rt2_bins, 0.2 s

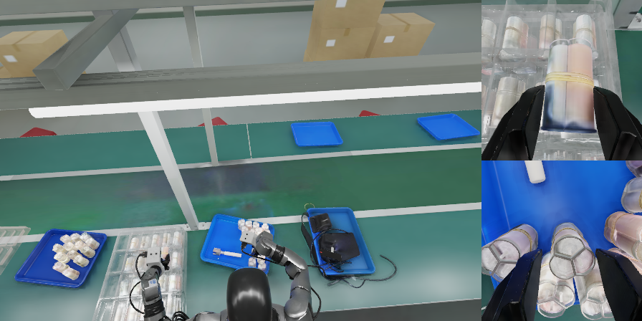R 297 -42 75, 9 23 -97, 91 -42 -2, 41. L 279 366 128, 76 1 -65, 2 -100 1, 37. Camera -73 20 1116, 67 -2 -74, -6 -100 -3

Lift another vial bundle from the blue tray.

0 128 128 119 128 128 128 130 128 128 119 128 128 128 191
